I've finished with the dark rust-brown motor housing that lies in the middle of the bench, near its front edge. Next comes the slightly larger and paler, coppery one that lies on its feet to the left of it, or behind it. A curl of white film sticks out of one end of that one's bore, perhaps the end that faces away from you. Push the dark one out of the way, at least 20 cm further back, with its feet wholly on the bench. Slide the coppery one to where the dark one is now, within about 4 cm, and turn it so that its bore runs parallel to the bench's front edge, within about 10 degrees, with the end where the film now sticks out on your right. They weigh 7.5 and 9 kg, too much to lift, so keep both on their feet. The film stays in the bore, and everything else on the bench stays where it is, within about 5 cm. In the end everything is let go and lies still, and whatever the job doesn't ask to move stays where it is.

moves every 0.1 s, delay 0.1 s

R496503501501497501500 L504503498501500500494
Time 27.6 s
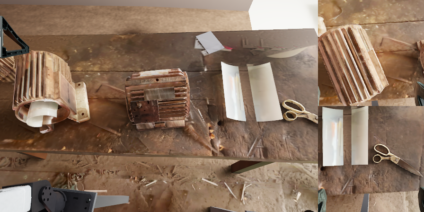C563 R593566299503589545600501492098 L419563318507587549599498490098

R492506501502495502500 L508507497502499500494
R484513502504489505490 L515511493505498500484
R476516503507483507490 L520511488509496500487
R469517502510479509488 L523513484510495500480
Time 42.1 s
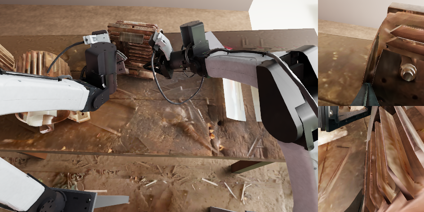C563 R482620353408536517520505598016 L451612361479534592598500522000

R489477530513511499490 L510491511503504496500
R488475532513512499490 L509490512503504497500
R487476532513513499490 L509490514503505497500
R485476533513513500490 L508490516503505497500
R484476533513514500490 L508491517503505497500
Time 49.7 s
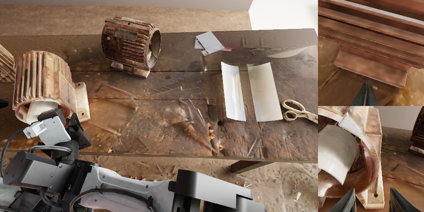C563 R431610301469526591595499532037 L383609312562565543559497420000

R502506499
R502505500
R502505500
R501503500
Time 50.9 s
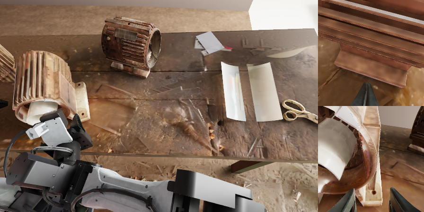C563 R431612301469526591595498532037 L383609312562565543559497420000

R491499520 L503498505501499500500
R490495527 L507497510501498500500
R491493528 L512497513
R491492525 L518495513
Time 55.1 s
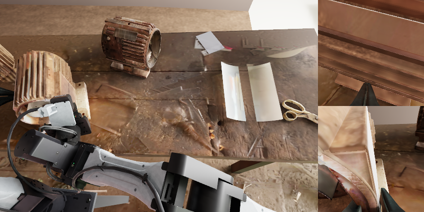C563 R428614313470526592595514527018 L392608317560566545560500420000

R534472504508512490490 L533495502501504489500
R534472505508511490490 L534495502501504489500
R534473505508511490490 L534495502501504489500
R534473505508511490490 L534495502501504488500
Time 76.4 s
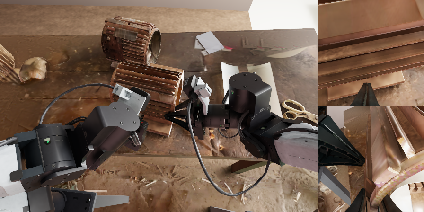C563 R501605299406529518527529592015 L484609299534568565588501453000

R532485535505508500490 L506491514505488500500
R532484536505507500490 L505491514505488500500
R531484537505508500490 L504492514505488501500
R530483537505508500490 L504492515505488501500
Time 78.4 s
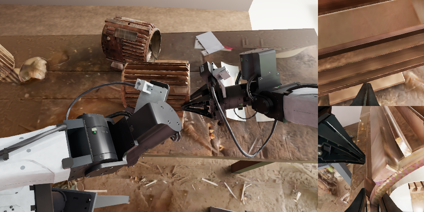C563 R511605305404527498507530595015 L494608302523568569595501467000

R494500501497500499490 L499501504502498503500
R493501500496500498490 L499501504502498503500
R494501500496501498490 L499501504502498502500
R494500500497501498490 L499501505502498502500
R494501500497501498490 L499500504502498502500
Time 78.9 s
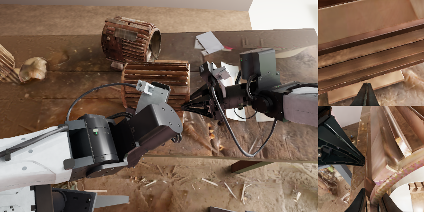C563 R511605305404527498506530595015 L494609302523569569594501467000

R493500500497501498490 L499498504502498502500
R494501500496501498490 L499496504
R494501500496501498490 L500495503
R494501500497501498490 L500496502
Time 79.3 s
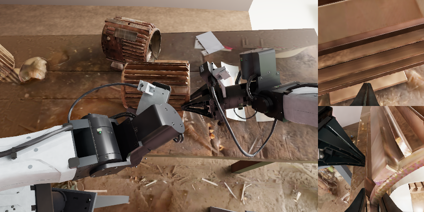C563 R511605305404527498506530595015 L494610302521569569595503467000

R494501500497501498490 L500497502
R494501500496501498490 L500498502
R494501500496501498490
R493501500497501498490
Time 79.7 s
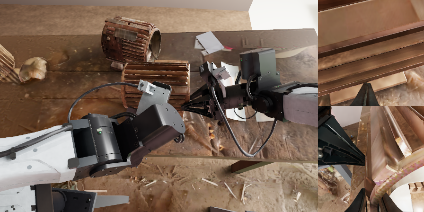C563 R511605305404527498506530595015 L494609302521568570595504468000

R494501500497501498490
R494500500496501498490
R494501500496501498490
R497501500498500499490
R500500500500500500490
R500500500500500500514
R499501499500499500513
R498501498500499499511
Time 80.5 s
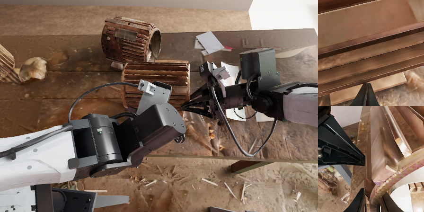C563 R511605305404527498506530595022 L494609302521568570595504468000

R499502496
R499502495
R499503495
R507501495 L498500495500500499514
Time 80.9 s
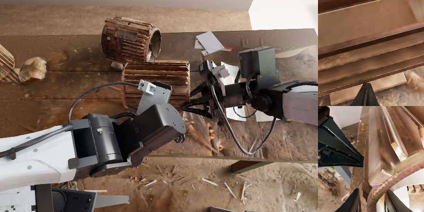C563 R510605306404527498506530595027 L494609302521568570595504468000

R515499496 L497500490500501499507
R529492498503502501509 L493494482500506500539
R540484501506505502509 L489488475500511500535
R541473502507511502516 L488482472500515500522
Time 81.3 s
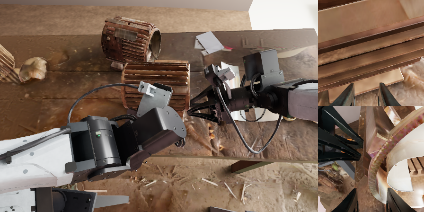C563 R517607304405530498510538592034 L495607300523567570594503466035

R536464502509516501512 L489483473499517501505
R522468496505515501506 L491491477498515503500
R511478494498513500500 L493498479498514504500
R505494495493509499500 L495505485498510504500
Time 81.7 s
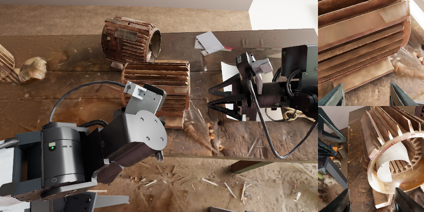C563 R527596305405527514521527594048 L492598294534565568589502455048

R504502497493507499500 L496508489498507503500
R503505498495504499500 L495510491497505503500
R502504497497503499500 L495510492497504503500
R502503497498503499500 L495510492498504502500
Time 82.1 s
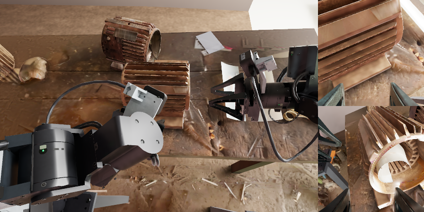C563 R527594305405527517526531591048 L493597293536566566587502451048

R502503497498502499500 L495509493498504502500
R502501498 L496507494498503502500
L498504496
L498503498
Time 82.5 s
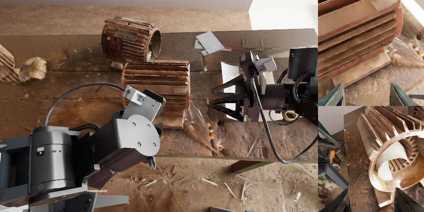C563 R528595305406528518527533590048 L492599291536567564586503448048

L499502499
hold
hold
hold
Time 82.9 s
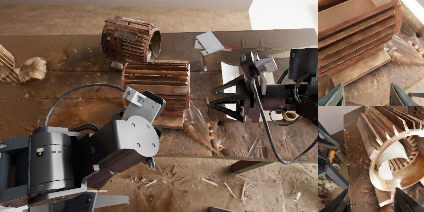C563 R528595304406528518528533590048 L491600291537568564585503448048

hold
hold
hold
hold
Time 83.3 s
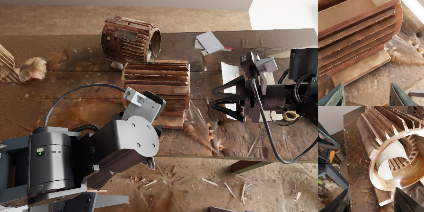C563 R528595304406528519528533590048 L491600291537568564585503448048

hold
hold
hold
hold
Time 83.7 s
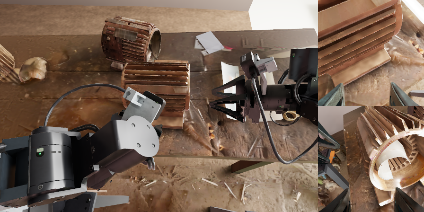C563 R528595304406528519528533590048 L491600291537568563585503448048

hold
hold
hold
hold
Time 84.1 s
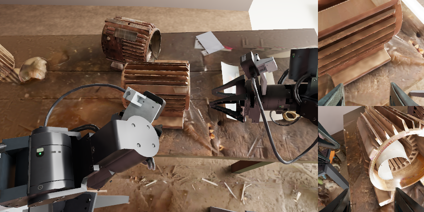C563 R528595304406528519528533590048 L491600291537568563585503448048

done
